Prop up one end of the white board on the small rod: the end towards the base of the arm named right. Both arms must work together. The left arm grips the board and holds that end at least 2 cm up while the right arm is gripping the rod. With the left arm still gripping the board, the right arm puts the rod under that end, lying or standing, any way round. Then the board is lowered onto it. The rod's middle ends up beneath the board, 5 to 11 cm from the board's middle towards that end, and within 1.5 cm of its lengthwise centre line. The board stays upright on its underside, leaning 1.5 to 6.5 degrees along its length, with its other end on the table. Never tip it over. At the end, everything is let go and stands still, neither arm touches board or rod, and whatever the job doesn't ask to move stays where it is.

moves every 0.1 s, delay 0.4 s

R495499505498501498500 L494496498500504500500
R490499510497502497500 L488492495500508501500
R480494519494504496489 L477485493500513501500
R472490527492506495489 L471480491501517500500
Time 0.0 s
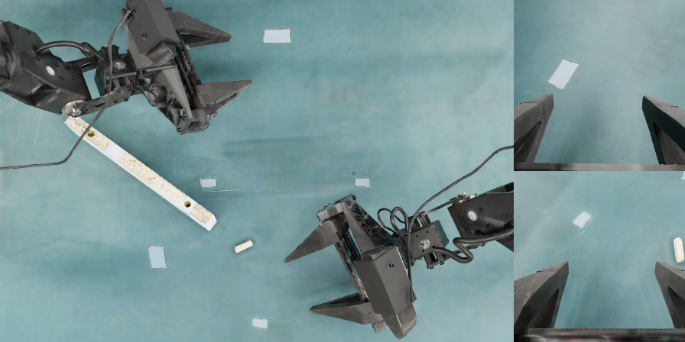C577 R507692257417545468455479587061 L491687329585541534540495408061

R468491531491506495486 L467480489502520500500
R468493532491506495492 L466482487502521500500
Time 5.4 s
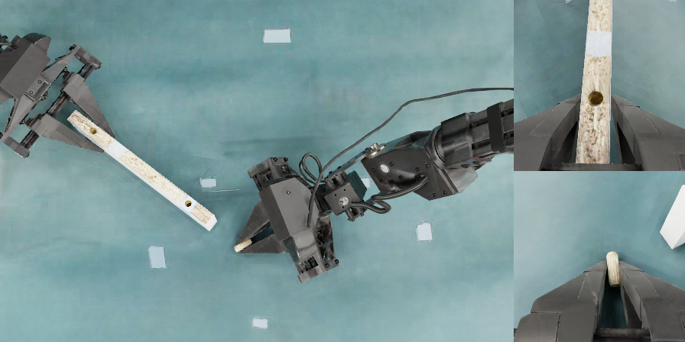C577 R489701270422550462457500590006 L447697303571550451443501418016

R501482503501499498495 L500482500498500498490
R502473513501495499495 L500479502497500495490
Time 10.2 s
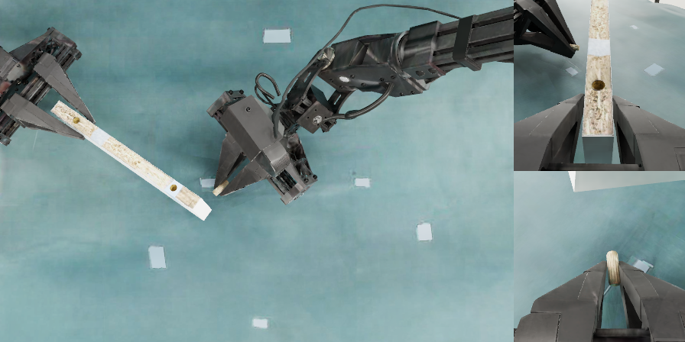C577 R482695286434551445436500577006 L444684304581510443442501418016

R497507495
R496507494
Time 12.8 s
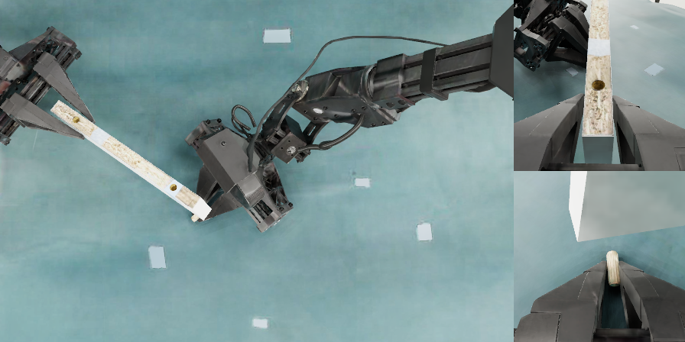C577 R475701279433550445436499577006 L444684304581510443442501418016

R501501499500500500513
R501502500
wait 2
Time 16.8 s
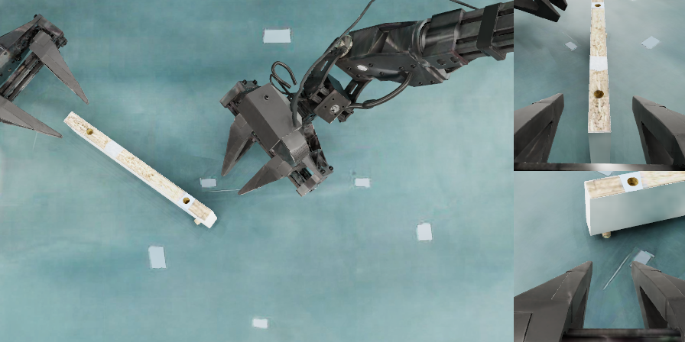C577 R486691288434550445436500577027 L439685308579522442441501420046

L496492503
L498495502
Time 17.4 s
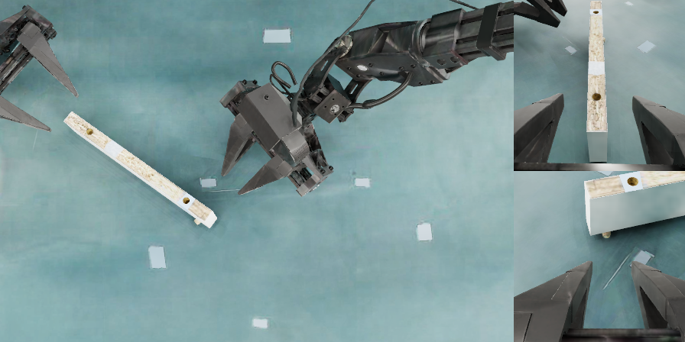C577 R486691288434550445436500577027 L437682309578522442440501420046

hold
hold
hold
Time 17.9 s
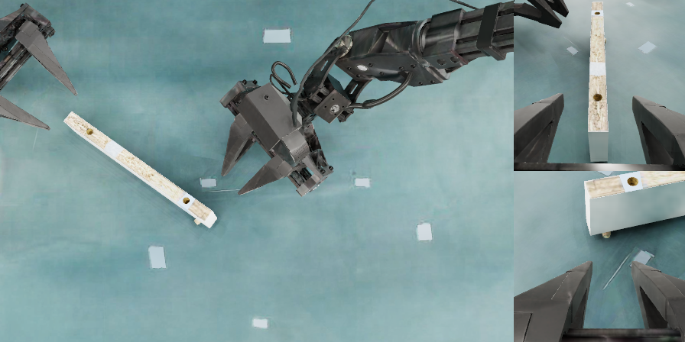C577 R486691288434550445436500577027 L437681309579522443441501419046

hold
hold
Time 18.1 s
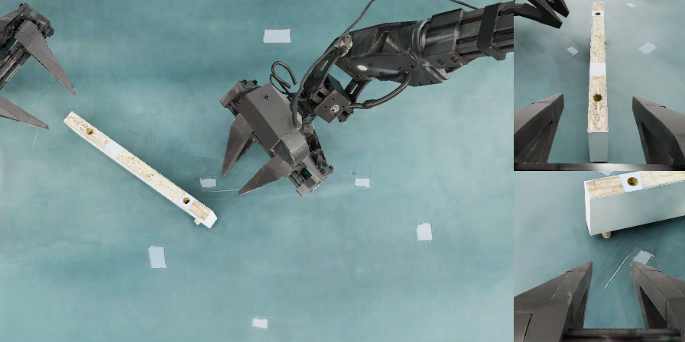C577 R486691288434550445436500577027 L437681309579522443441501419046

hold
hold
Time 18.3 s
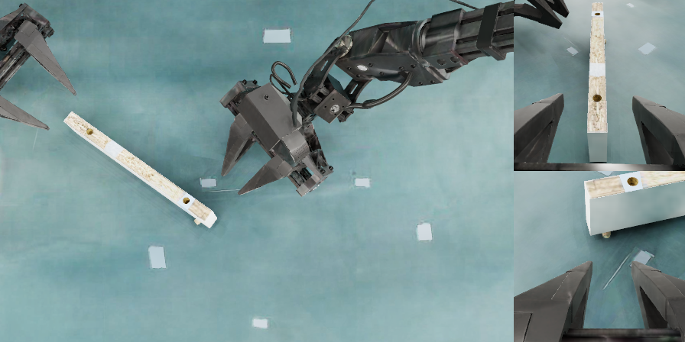C577 R486691288434550445436500577027 L437681309579522443441501419046

hold
hold
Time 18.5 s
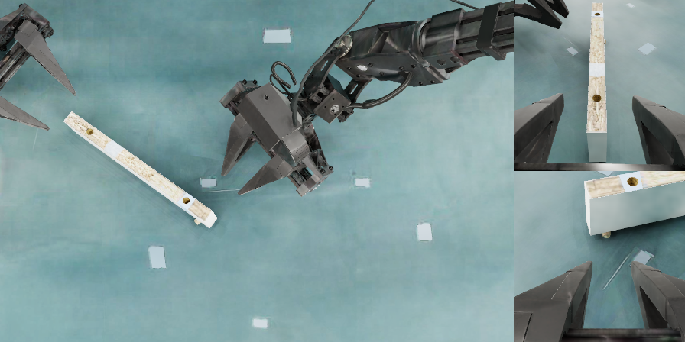C577 R486691288434550445436500577027 L437681309579522443441501419046

hold
hold
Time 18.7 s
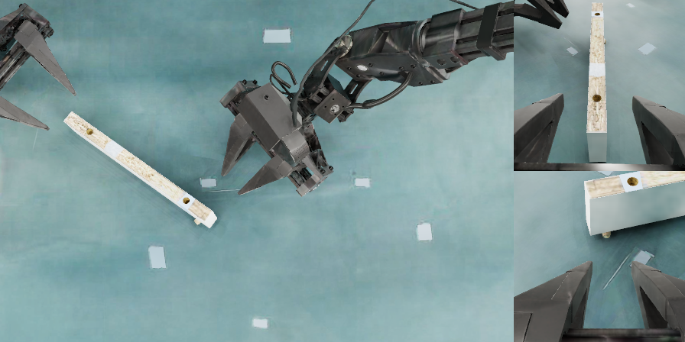C577 R486691288434550445436500577027 L437681309579522443441501419046

hold
hold
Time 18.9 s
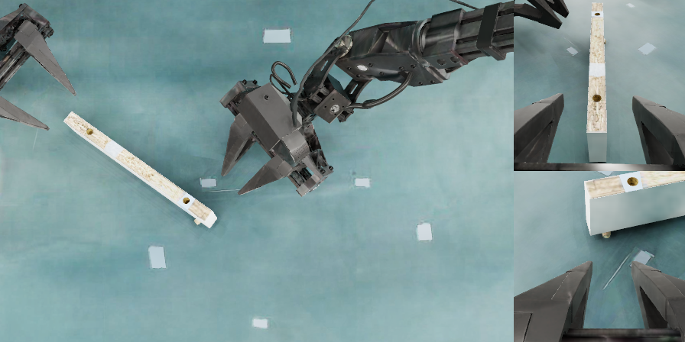C577 R486691288434550445436500577027 L437681309579522443441501419046

hold
hold
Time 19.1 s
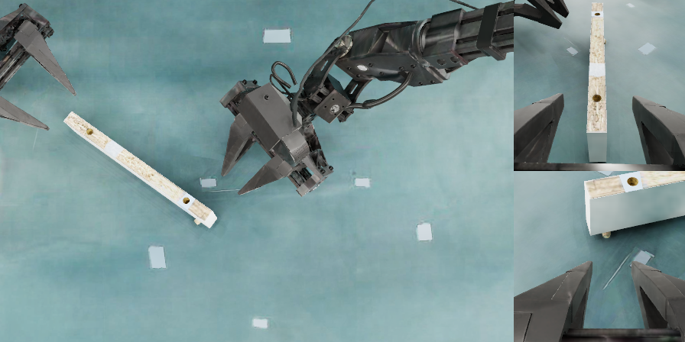C577 R486691288434550445436500577027 L437681309579522443441501419046

done
